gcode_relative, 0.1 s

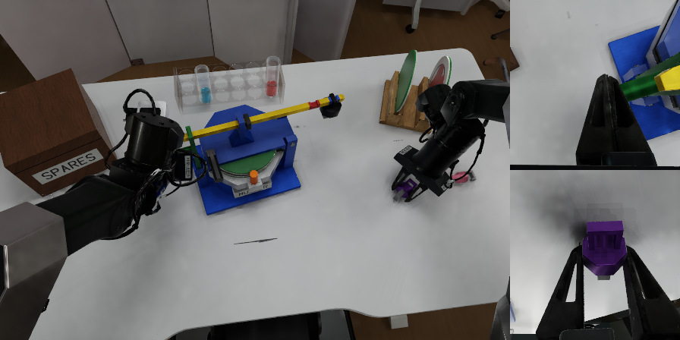R 339 -304 20, -18 28 -94, -84 -54 0, 29. L 419 141 132, 69 -9 -71, -14 -99 -1, 0. Camera 72 32 721, 45 -6 -89, -13 -99 0

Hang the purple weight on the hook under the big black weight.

T1 G91 G1 X1.8 Y-0.6 Z1.6 A0.0 B-0.4 C-0.3 S0.2
